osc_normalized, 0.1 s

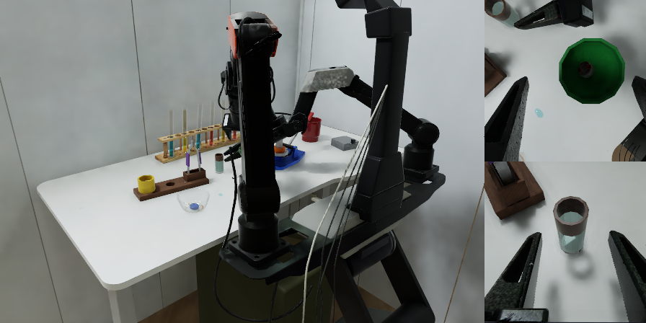R 408 115 56, 51 74 -44, 82 -57 -1, 51. L 289 139 156, 40 -42 -82, -73 -68 -1, 77. Camera -496 756 501, 73 -57 -39, -61 -79 0

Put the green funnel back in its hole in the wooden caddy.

[-0.043, -0.080, 0.029, 0.004, 0.016, -0.092, 0.80, 0.004, 0.008, 0.002, 0.000, 0.000, 0.000, -0.63]
